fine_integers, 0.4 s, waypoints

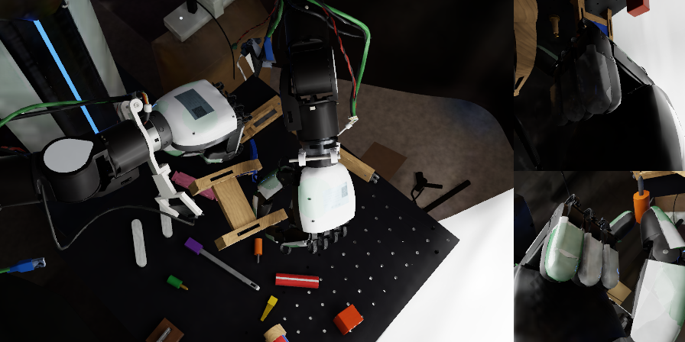R 342 25 194, -38 38 -84, -33 -91 -26, 7, tips 39 87 67, 39 55 71, 24 75 5, 40 72 -8, 55 70 -20. L 480 -3 141, -40 -72 -57, 92 -30 -27, 14, tips 19 -91 79, 18 -50 80, 14 -73 18, 31 -73 7, 48 -74 -3. Camera 647 -201 913, -28 30 -91, 73 68 0
34191,2454,19428,-27041,3826,6366,720,3888,8735,6686,3896,5541,7097,2411,7473,542,3995,7220,-771,5512,7047,-1951,47954,-292,14145,19343,16213,-12331,1413,1907,-9133,7864,1775,-5033,8039,1421,-7313,1767,3083,-7349,739,4768,-7358,-299

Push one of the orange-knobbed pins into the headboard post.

35333,2191,19150,-27031,3861,6380,0,3889,8769,6696,3898,5521,7106,2411,7473,542,3995,7220,-772,5511,7047,-1952,47954,-292,14145,19343,16213,-12331,0,1928,-9173,7855,1775,-5024,8042,1422,-7313,1768,3082,-7349,738,4768,-7358,-299
